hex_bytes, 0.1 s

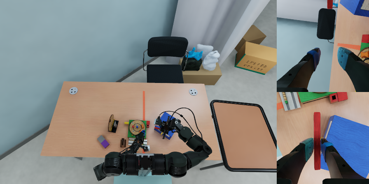R 162 1132 350, -35 92 14, 32 -2 95, 9. L 37 1149 327, 52 7 85, 9 99 -14, 25. Camera 1320, 0 86 51, 100 0 0

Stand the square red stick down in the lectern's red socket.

8D67D28698487EB7DBFFF82B80281780980A7E0BC5
